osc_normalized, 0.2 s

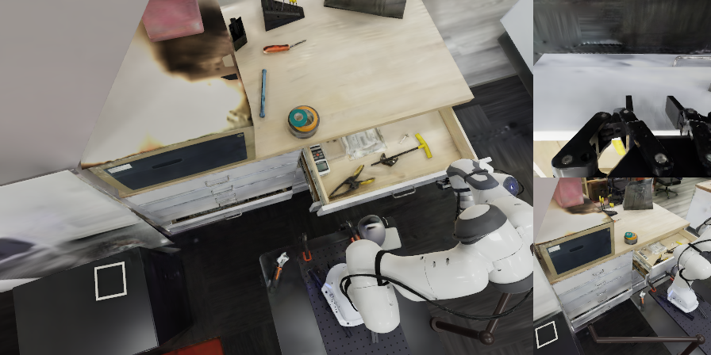R 259 -549 -66, 34 1 -94, 0 100 1, 44. Camera 115 285 1269, 27 -9 -96, -29 -96 0

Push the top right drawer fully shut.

[0.055, 0.003, -0.001, 0.000, 0.000, 0.000, 0.00]
